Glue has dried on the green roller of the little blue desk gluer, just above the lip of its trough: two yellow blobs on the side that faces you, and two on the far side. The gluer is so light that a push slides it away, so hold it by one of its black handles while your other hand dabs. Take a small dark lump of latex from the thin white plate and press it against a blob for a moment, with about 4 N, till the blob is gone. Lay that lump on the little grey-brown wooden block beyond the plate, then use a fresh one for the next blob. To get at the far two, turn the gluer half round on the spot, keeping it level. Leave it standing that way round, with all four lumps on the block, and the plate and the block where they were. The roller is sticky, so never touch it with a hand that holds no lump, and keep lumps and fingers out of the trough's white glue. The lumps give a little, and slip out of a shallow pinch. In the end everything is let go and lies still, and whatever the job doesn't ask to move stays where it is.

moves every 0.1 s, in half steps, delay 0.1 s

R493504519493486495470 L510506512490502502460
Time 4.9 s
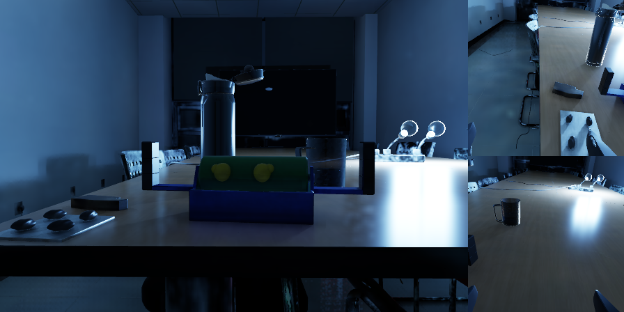C502 R582486322502504600600498498085 L435490326508508599600498492086

R486506538487472490470 L523512522477506505460
R473494546490460486482 L526506526477506507460
R465480545496456485500 L526500528481506507472
R463484543495458483500 L526506530478506509485
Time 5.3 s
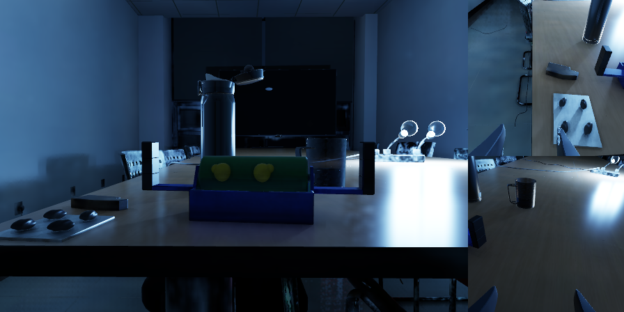C502 R580490328487517598599494515055 L440495329512526596599499487035

R463492543493460483500 L526508530476506509500
R463498541490460484500 L526508530477506507500
R466502539488460484500 L526512528475506506500
R466506539488460484500 L526516526473506506500
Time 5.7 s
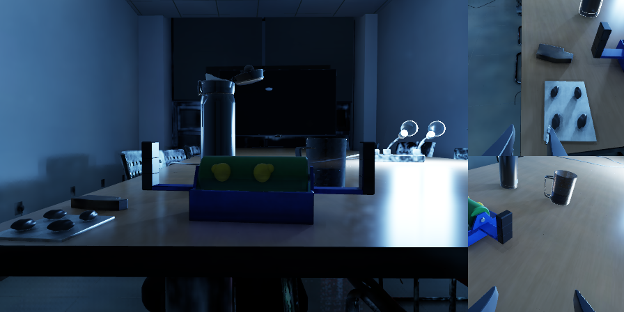C502 R573490338462529588589488543055 L445499335515545588598502482025

R466512537486460484500 L526518526471506508500
R466512537484460485500 L528516527471506508500
R466510537484460485500 L528518527471506508500
R466514535482460485500 L527520524471506506500
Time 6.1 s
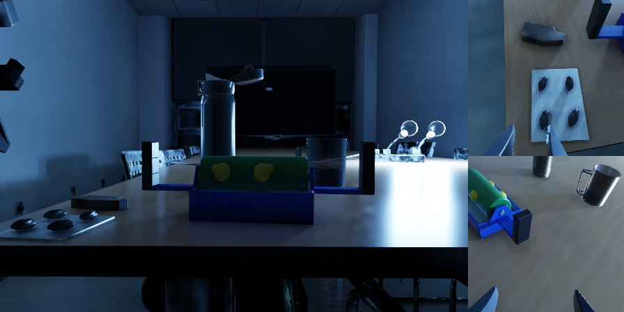C502 R568492345447540575577485562055 L450502340516561578597503477025

R467514533482460485500 L527520524471506506500
R467514531482460487500 L529518523471508506500
R467512529482458487500 L531516523469508505500
R466514527482458487500 L531518521469508505500
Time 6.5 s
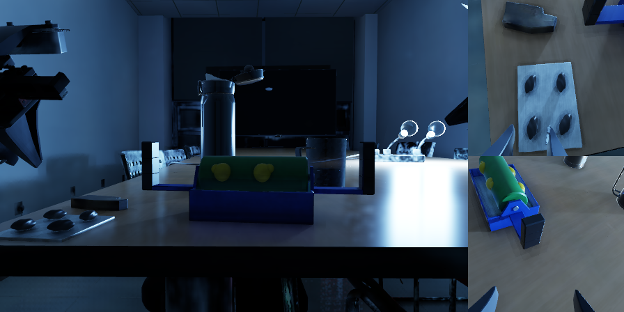C502 R563494354436554555558487580055 L455506345515575564596503473025

R466514525482458487500 L531520521469508505500
R476510509487474494500 L519514509479506503500
R479508505487476494500 L515512506481504503500
R478506511487476494500 L519512509481504505500
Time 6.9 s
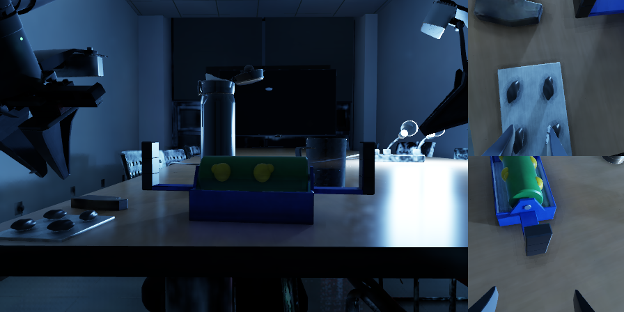C502 R559497361431564534538492592055 L459509350514586549595502469025

R476510511487476494500 L519512509481506503500
R484510500490484497500 L512508502488504502500
R488508496492486497500 L508508499490504500500
R488506498493486495500 L506508501490502500500
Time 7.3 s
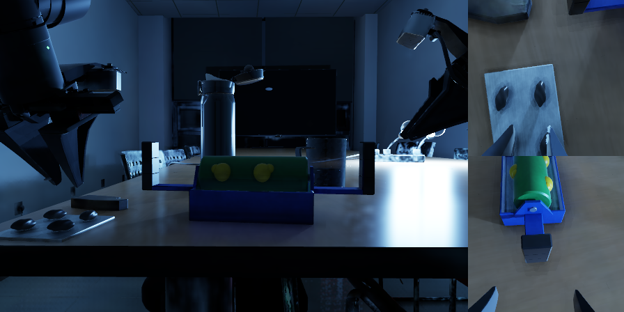C502 R556498364429567523527496596055 L462511351513590541594501467025

R486508500491488495500 L508508501490502500500
R484508498490488497500 L508506501492504501500
R486508496492488497500 L508506501492504501500
R488508496492488497500 L508506501492504501500
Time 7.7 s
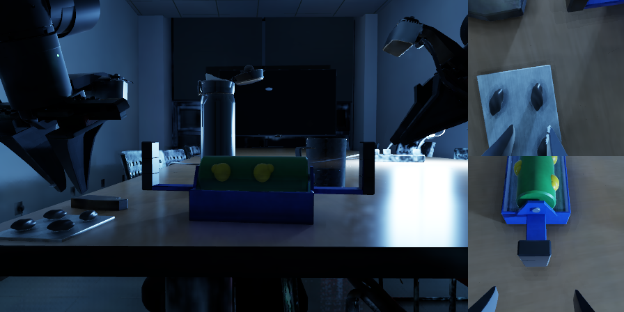C502 R554500365430570515520498598055 L463513352513592537594500466025

R490504497492490497500 L506504499492502501500
R493500493494494499500 L505500497
R495498491 L503498496
R497498491 L503498496
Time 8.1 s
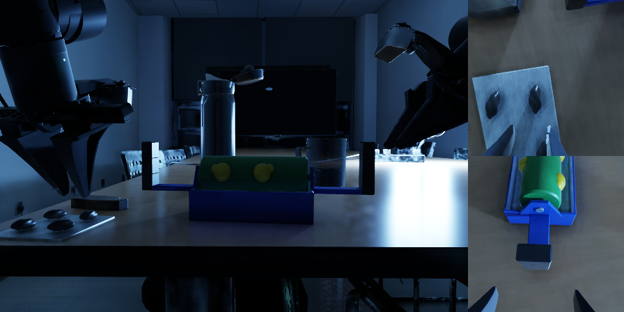C502 R553501366431571510515500599055 L463514352512594533594500465025

R497498493 L504498499
R497498493 L504498499
R499498496
R498498498
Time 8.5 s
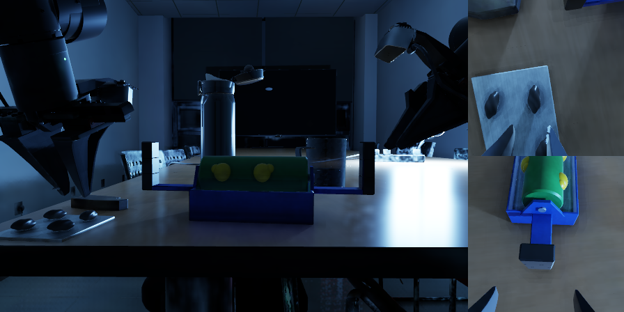C502 R553501365431572509515501599055 L463514352513594533594500465025

hold
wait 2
R482506501 L501512506504500499500
R469514503 L504522515506498499500
R467516505 L505526517507496497500
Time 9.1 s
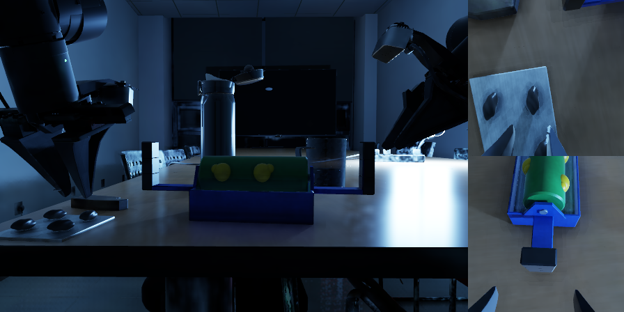C502 R551502365431571509514501599055 L464515353513593533594499465025

R483512507 L502514512506498499500
R489512506 L502510512506498499500
R489514504 L500512512506498499500
R487516504 L500514510
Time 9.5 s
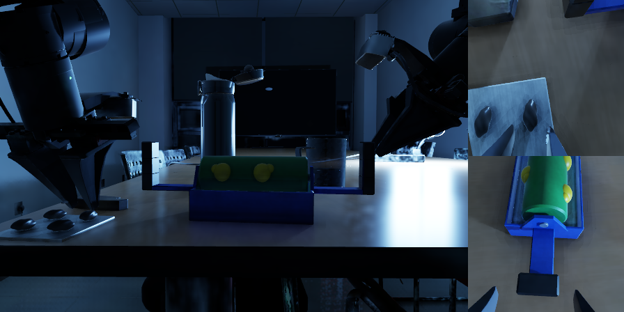C502 R546504365430571509514501599055 L464518355514592536594499466025

R489516504 L500512510504496501500
R491514505 L500512510
R491514505 L498512510504496499500
R491514505 L498510510
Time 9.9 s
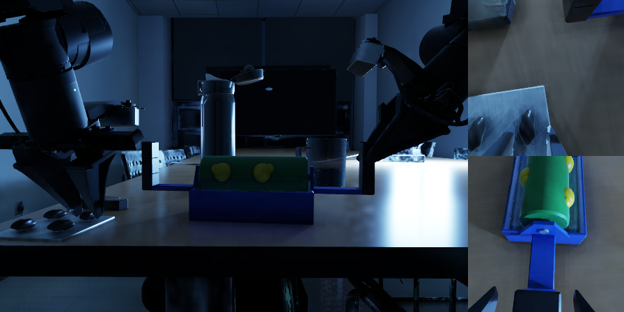C502 R544505366430571509514501599055 L465520356514592537594499466025

R497512504 L499506508
R502508502 L497502504
R502504502 L495500503
R504504503 L495500503
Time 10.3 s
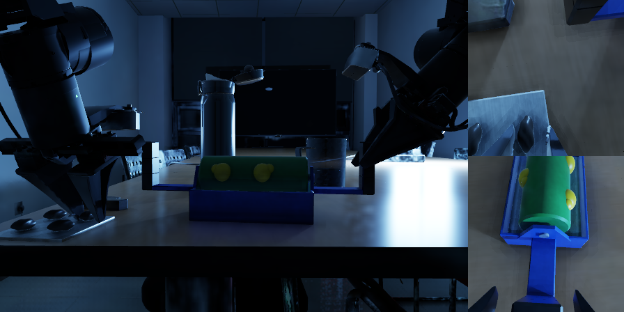C502 R543507366430571509514501599055 L465521357515591538594499467025

R504504503 L495500503
R504504503 L495500503
R502504502
hold
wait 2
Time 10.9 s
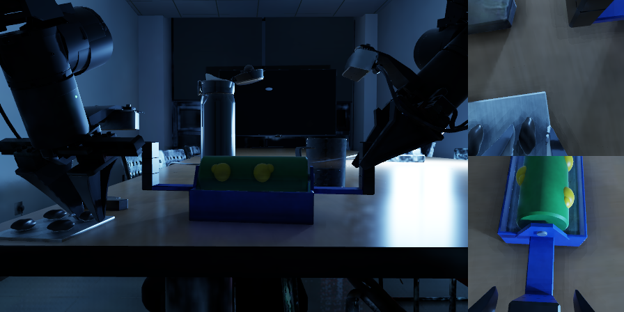C502 R543507366431571509514501599055 L465521357515591539594499467025

hold
R500500500500498500460 L500500500502500500475
R500500500500498500460 L500500498502500500475
R500498500500498500460 L498500498500500502489
R500498500500498500473 L498500498500500502495
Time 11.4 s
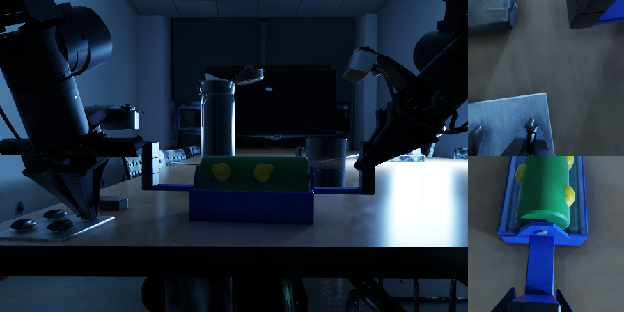C502 R543507366431571509514502599028 L465521357515591540595499467006

R500498498500500500473 L500500498498500502495
R498498498500500500473 L500502498498500500495
hold
hold
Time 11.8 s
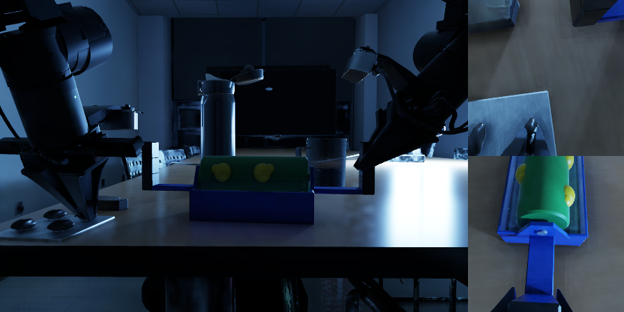C502 R543507366431572509514501599028 L465521357514591539595500468006

L510472500
L518444499500498500495
L542444500502494500495
L561462499502492500495
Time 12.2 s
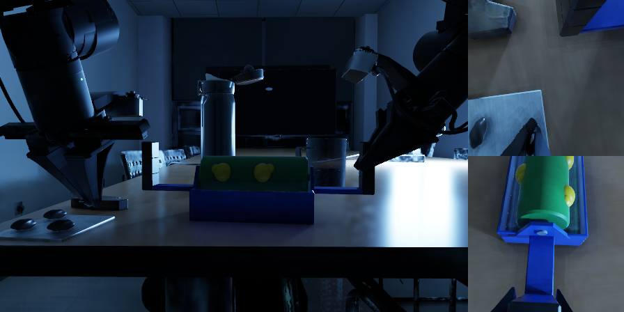C502 R543507366431572509514501599028 L467516357513591539595500468006

L570482492498490500495
L570490492498490500495
L562492493500490500495
L564488494500490500495
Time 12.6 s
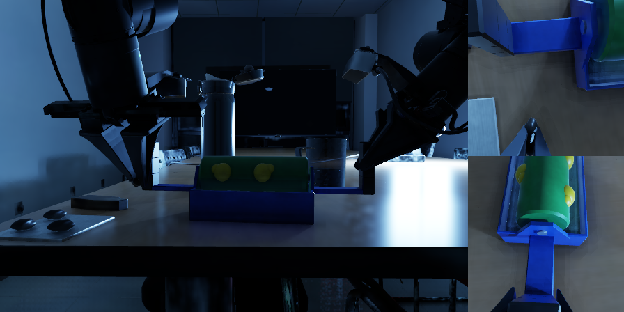C502 R543507366431572509514501599028 L483511356511591540596500473006

L566484494500488500495
L566482492500490500495
L564484492500490500495
L560486493500490500495
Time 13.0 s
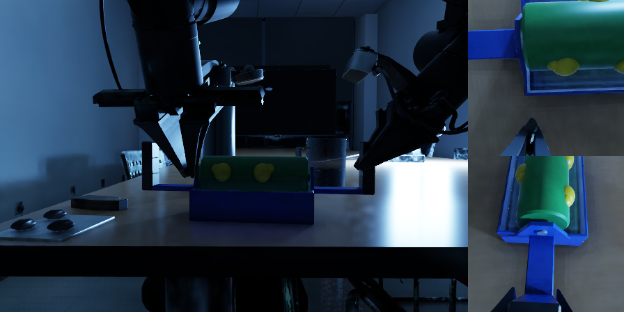C502 R543507366431572509514501599028 L496508355509591541597500478006

L552488494500490500495
L537492498500492502495
L528496500500494502495
L524498502
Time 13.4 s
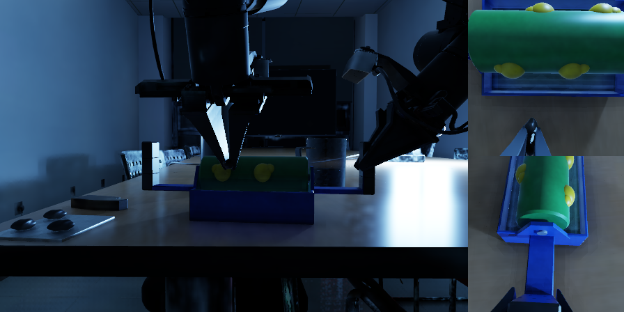C502 R543507366431572509514501599028 L505507354508591541598500481006

L522498503502496500495
L520498503
L516498502
L514498504
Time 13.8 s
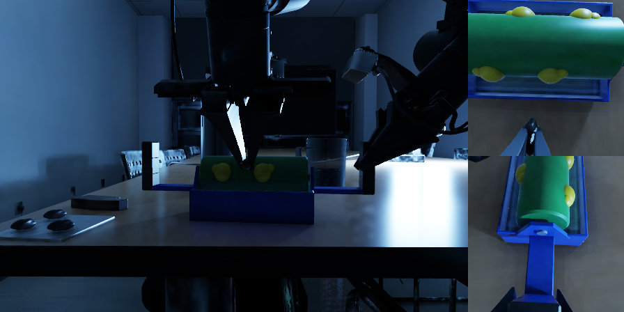C502 R543507366431572509514501599028 L510507354507591541598500483006

L514498504500496502495
L514500504
L510500500
L504498501
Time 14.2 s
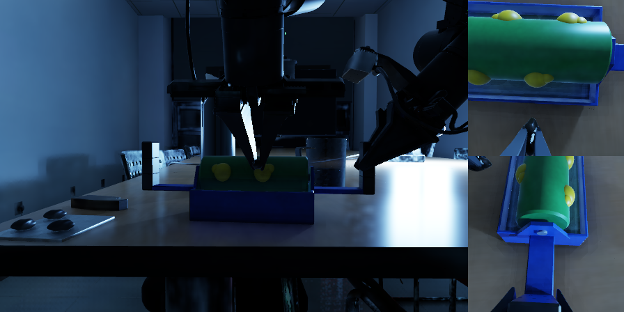C502 R543507366431572509514501599028 L512507354506591541599501484006

L502498502
hold
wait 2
L499498504
hold
